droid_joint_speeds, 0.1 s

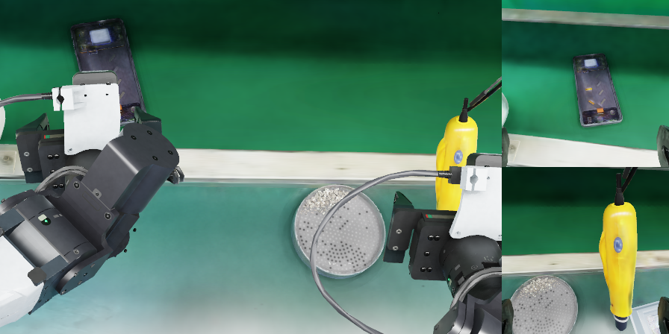R joints -38 33 46 -54 -22 -26, 195 -300 236, 78 -12 -62, -7 -99 10, 98. L joints -45 72 45 -17 -43 -33, 309 79 182, 85 11 -52, 12 -99 -1, 98. Camera -6 12 865, 35 -15 -92, -4 -99 15

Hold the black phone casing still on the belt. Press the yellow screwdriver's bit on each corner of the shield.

[-0.11, -0.09, -0.14, 0.01, -0.06, -0.12, 0.00, 0.11, 0.38, 0.00, 0.41, 0.05, 0.06, 0.00]
